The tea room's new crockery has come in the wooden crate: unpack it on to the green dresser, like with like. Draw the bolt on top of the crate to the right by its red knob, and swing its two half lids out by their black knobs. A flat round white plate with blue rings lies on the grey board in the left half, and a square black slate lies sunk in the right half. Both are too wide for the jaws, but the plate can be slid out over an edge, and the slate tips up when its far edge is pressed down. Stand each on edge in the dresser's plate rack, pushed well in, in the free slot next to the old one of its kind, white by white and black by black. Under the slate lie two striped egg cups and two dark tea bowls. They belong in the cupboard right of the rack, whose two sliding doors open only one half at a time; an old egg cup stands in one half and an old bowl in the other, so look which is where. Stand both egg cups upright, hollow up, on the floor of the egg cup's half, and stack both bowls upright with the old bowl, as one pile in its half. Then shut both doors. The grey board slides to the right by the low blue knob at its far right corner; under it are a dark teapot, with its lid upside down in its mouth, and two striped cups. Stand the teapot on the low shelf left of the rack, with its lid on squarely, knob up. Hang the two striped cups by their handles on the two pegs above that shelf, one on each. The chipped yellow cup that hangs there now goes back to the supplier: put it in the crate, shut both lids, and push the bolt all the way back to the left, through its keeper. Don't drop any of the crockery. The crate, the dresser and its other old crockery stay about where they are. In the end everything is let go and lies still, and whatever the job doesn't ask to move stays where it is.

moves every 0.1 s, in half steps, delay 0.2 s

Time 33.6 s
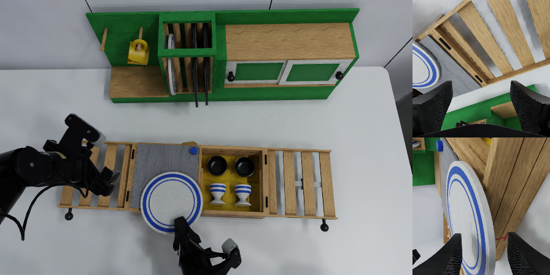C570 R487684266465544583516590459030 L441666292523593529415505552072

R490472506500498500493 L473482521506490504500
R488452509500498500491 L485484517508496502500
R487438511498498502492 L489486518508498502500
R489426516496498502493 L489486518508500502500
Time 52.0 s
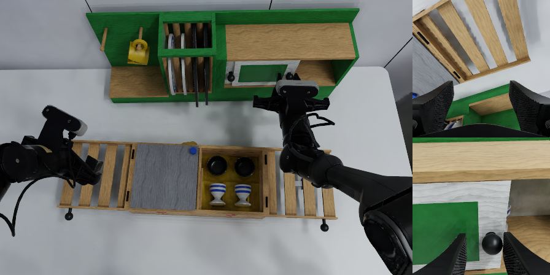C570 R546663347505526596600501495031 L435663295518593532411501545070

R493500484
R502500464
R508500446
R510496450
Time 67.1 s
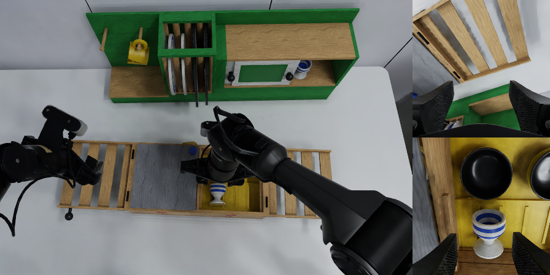C570 R506682288494599489600505495047 L435663295518593532411501546070

R504512490
R502508494
R500504498
hold
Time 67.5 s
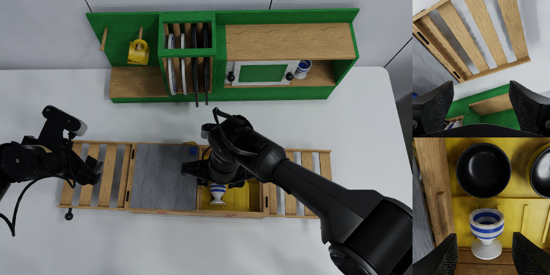C570 R506683287495599487600504495047 L435663295518593532411501546070

hold
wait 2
R500510500498500498500
R500520500
R500536500494500496500
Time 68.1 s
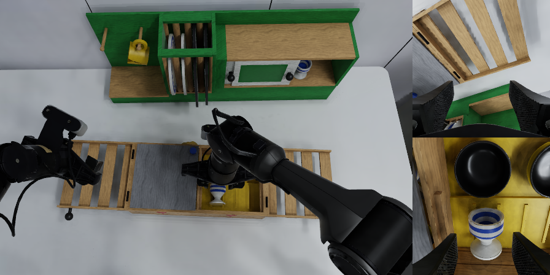C570 R506684287496599486600504495047 L435663295518593532411501546070

R498546502492498496500
R498544502492498496500
R498536506496498496500
R498518510
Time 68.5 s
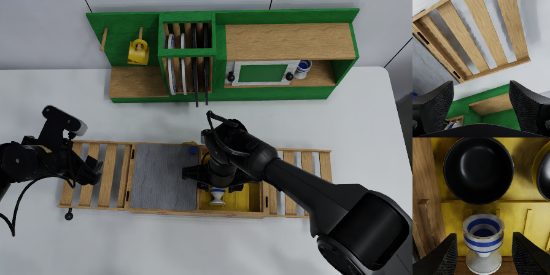C570 R507692286500598481600500496047 L435663295518593532411501546070

R495504512
R495498512
R495498512
R497496512
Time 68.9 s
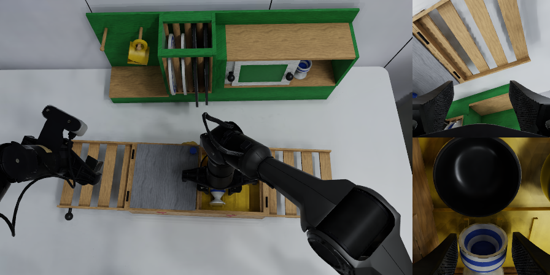C570 R507694285501598480600498496046 L435663295518593532411501546070

R497496512
R498498510
R498498510502500502482
R496498508502500502482
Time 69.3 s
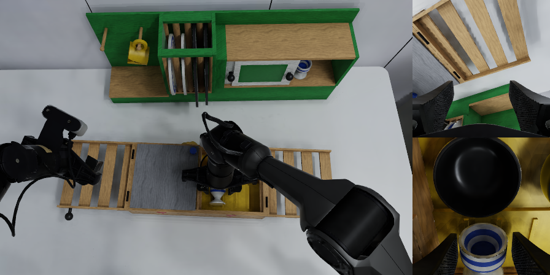C570 R507694286501598480600498496046 L435663295517593532411501546070

R500498502500500500491
R504500496498500500492
R504500498498500500492
R502486496
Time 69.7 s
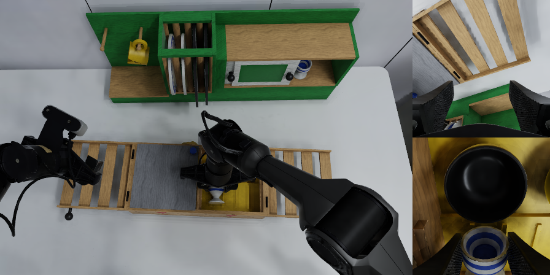C570 R506694287500598482600500496038 L435663295517593532411501546070

R502470496
R502440498504500500490
R504410502512500501490
R523382525534504512490
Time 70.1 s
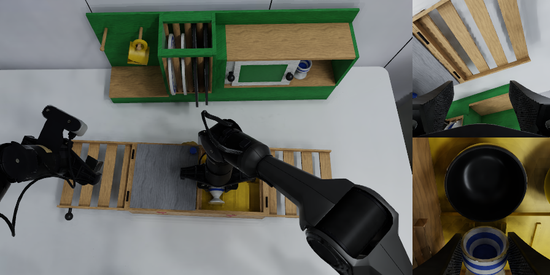C570 R506692287500598481600500497038 L435663295517593532411501546070

R542370544551508520490
R579406568566514537490
R606446587574518549490
R630476600584520546490
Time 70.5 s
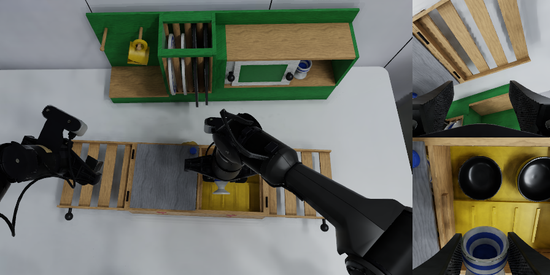C570 R511673292488599505599512495038 L435663295517593532411501546070

R631482602592520536490
R629476602597522518490
R632470600600524505490
R634468598599526485490
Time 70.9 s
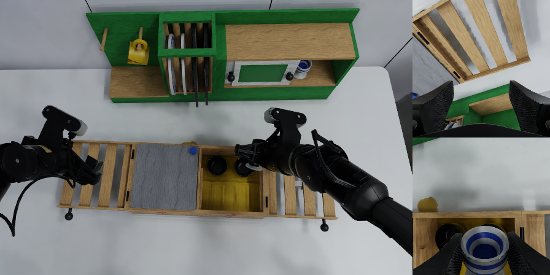C570 R533671308471582550594535496038 L435663295517593532411501546070

R638466594598528466490
R640472593590534450490
R638474586583536442490
R608478587563530447490
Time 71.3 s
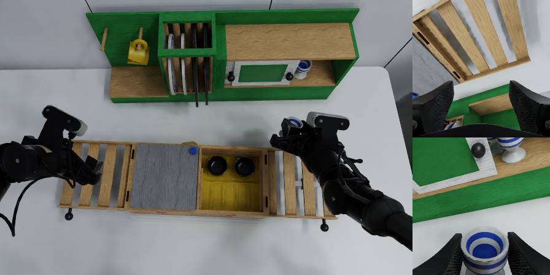C570 R554668324489546588597525499038 L435663295517593532411501546070

R582482588544522460490
R545484576527512477490
R525488561514506491490
R510490535508502496490
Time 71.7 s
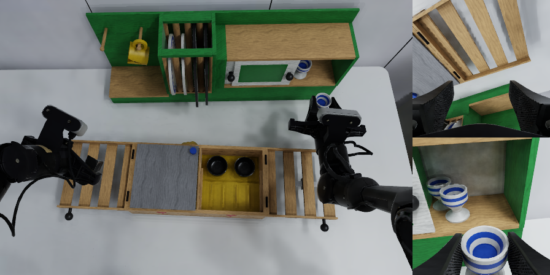C570 R569667337510521597599502489038 L435663295517593532411501546070

R503492516
R500496506
R500496502
R500494502
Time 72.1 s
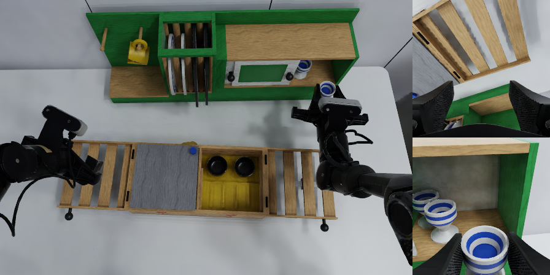C570 R570666341511518598599501488038 L435663295517593532411501546070

R500494502
R500494502
R500494502
R500496502
